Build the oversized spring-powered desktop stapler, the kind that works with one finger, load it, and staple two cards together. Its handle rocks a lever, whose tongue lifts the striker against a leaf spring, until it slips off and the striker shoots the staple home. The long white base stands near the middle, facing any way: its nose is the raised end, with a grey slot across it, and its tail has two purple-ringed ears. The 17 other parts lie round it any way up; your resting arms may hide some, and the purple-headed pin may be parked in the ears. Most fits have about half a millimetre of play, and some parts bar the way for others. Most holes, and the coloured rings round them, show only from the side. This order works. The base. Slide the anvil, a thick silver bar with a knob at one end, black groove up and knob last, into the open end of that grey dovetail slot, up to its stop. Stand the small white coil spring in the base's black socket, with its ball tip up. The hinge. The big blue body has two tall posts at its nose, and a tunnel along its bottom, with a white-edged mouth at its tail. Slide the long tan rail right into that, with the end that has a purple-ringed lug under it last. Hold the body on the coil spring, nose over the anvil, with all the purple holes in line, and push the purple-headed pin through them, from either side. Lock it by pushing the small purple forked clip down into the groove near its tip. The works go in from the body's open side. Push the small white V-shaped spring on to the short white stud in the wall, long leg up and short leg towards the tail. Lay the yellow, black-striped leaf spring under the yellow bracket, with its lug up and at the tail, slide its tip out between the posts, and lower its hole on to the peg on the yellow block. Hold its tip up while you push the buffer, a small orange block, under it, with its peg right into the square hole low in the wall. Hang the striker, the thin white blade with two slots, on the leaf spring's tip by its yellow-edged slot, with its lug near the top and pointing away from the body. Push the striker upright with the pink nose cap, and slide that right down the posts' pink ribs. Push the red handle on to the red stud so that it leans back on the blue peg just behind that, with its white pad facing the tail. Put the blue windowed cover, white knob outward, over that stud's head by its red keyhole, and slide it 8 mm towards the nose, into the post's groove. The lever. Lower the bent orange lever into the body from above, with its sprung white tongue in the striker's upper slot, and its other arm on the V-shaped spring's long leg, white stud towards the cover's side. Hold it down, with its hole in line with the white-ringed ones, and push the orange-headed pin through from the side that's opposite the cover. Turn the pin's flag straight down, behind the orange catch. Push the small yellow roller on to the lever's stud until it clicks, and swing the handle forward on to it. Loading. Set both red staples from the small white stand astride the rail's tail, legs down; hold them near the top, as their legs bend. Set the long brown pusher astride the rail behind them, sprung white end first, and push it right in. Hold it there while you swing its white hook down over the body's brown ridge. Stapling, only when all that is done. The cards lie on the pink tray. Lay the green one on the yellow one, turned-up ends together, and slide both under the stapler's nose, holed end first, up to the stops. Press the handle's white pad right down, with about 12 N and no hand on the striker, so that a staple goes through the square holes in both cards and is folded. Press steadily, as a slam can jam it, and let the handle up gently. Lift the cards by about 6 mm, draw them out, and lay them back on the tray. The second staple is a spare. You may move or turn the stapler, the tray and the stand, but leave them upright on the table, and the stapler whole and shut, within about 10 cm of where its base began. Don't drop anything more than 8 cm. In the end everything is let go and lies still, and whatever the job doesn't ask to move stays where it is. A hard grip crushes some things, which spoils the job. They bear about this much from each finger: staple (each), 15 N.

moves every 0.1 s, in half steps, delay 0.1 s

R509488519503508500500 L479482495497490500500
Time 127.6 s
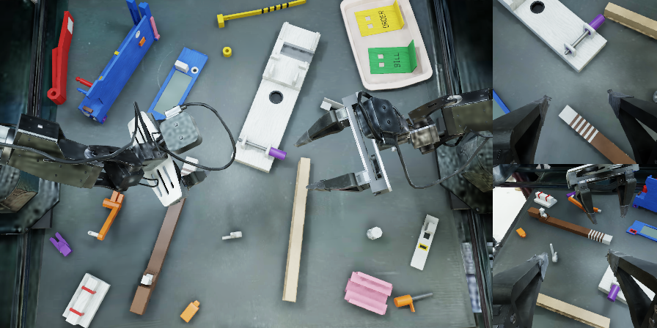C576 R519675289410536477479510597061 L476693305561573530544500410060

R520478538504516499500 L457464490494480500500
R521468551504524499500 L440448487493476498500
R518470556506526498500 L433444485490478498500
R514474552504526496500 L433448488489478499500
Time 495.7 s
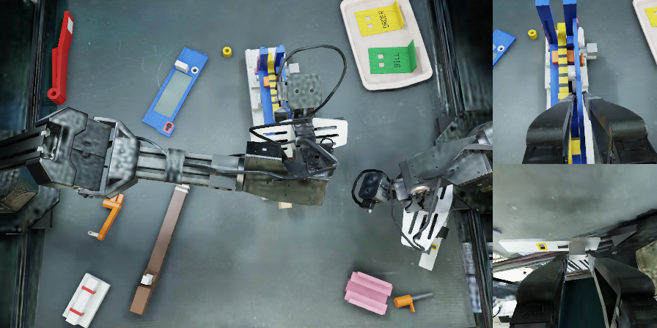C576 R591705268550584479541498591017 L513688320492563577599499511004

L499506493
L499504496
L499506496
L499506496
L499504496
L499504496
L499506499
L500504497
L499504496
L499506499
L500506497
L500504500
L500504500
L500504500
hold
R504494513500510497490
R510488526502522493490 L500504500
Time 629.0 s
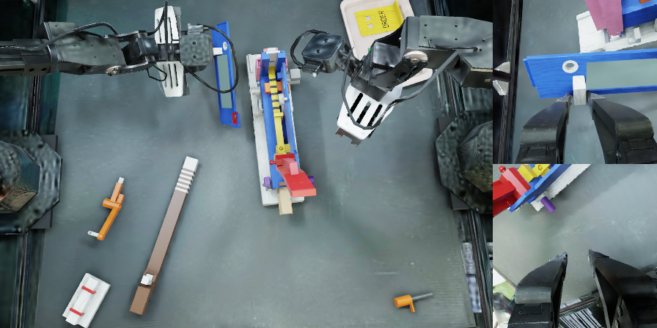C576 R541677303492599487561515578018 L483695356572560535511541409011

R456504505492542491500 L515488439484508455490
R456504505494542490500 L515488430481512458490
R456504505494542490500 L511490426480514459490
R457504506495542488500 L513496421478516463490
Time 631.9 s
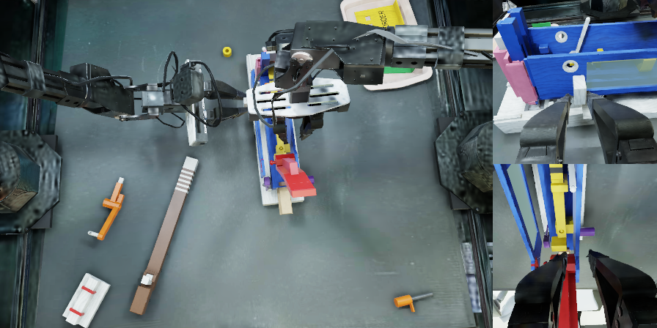C576 R519686301504597477600498507018 L500698332597524510509506401011

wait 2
R502512496
R500520494
R505526493500498500500
R506528492
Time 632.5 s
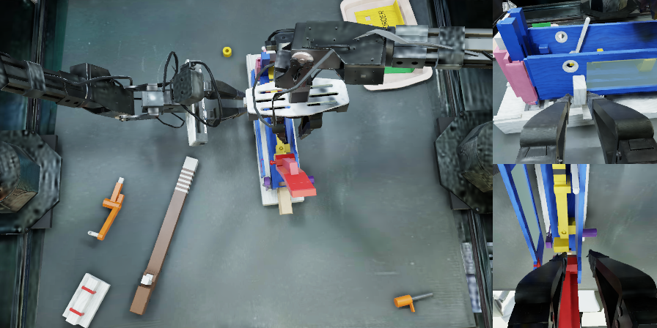C576 R518687301502597477600499506018 L500698332597524510509506401011

R508524491
R508524491
R508526488
R508530488
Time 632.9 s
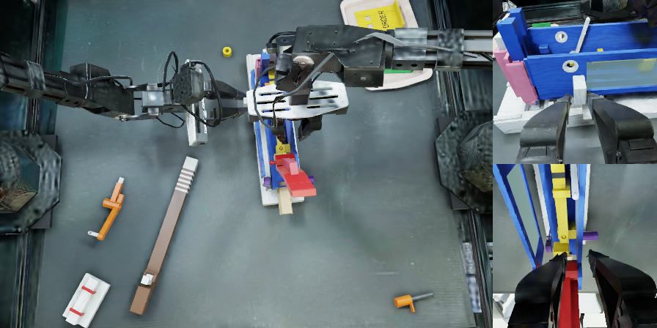C576 R518689301501597477600500506018 L500698332597524510509506401011

R508530488499496496500
R508524488499496496500
R509520489499496496500
R509520489499494496500
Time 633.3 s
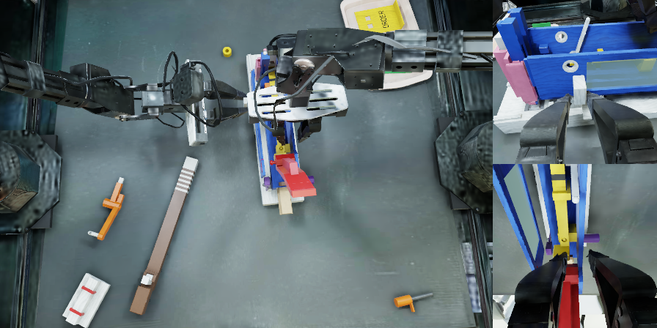C576 R518690301501597477600501505018 L500698332597524510509506401011

R509520489498494494500
R509518489498496494500
R508514491
R505508493
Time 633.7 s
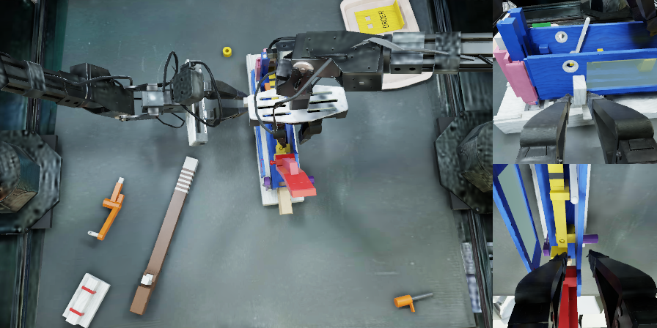C576 R519692300502597477600499507018 L500698332597524510509506401011

R502506496
hold
hold
hold
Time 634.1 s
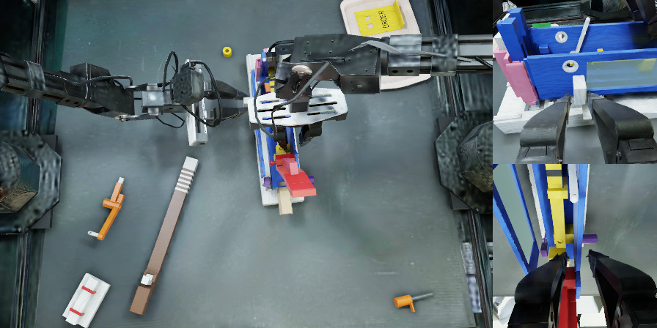C576 R519693300503597476600498508018 L500698332597524510509506401011

hold
R500500500500500500482
R500500500500500500482
R500500500501500501492
hold
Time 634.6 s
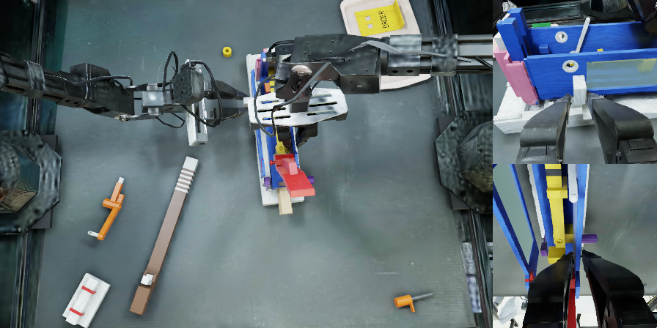C576 R519693300503597476600498508005 L500698332597524510509506401011

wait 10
L504500502
L510496502
L510496502
L507496502
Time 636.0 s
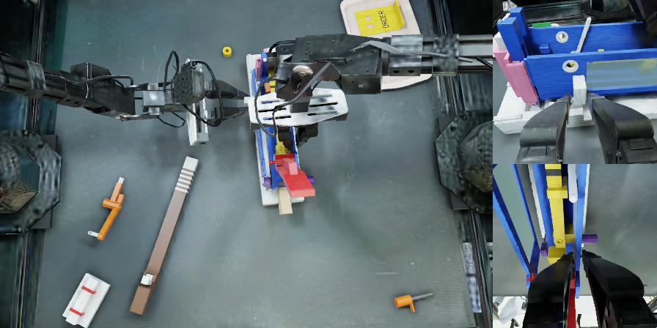C576 R519693300503597477600499508005 L501698332596524510509505401011

L506496500
L504496499
L504496499
hold
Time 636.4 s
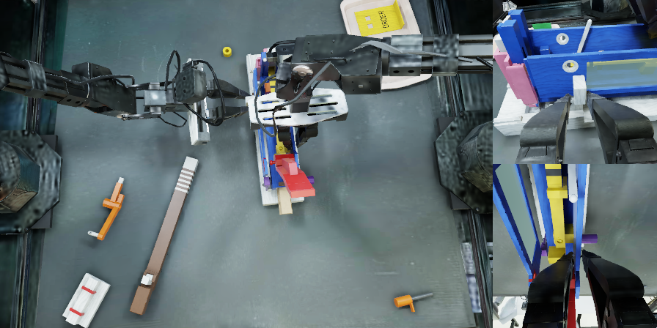C576 R519693300503597477600499508005 L501697332597524510509506401011

hold
hold
L504500499
L507498502
L506500500
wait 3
